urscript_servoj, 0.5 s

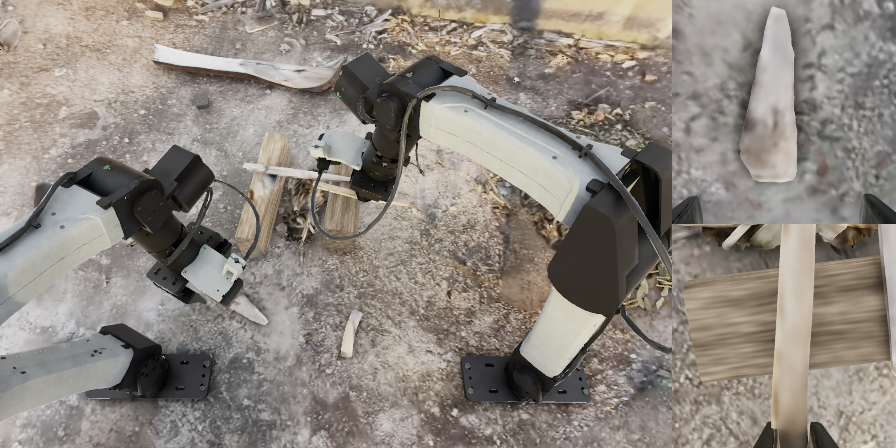R joints 41 105 94 -69 -8 -34, 274 -46 146, 4 21 -98, 97 -26 -1, 13. L joints -27 67 50 -73 14 93, 131 199 105, -12 -21 -97, -87 49 0, 59. Camera -80 -6 711, 46 1 -89, 1 -100 -1
servoj([0.7118, 1.8264, 1.6352, -1.2092, -0.1312, -0.5863]) # right
rq_move(221) # right
servoj([-0.4696, 1.1765, 0.8657, -1.2727, 0.2389, 1.6146]) # left
rq_move(101) # left

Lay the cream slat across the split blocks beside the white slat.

servoj([0.8687, 2.2977, 2.3082, -1.3986, -0.1267, -0.5576]) # right
rq_move(235) # right
rq_move(100) # left
